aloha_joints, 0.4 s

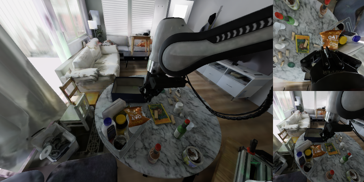R joints 29 8 -17 -111 8 124 31, 590 144 262, 4 9 -100, 42 90 9, 16. Camera 379 434 601, 57 -54 -63, -66 -75 5
[0.502, 0.143, -0.302, -1.945, 0.135, 2.159, 0.549, 0.18]

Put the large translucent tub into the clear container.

[0.503, 0.137, -0.303, -1.952, 0.134, 2.161, 0.549, 0.18]
